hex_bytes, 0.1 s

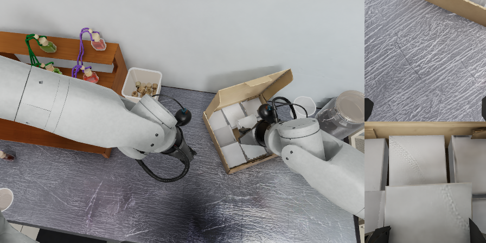R 206 730 311, -16 84 51, 95 -1 32, 56. L -11 676 239, 21 95 21, 71 0 -70, 82. Camera 815, 0 91 41, 100 0 0

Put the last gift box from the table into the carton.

7D280484A81180D8065E3800800800800800800006
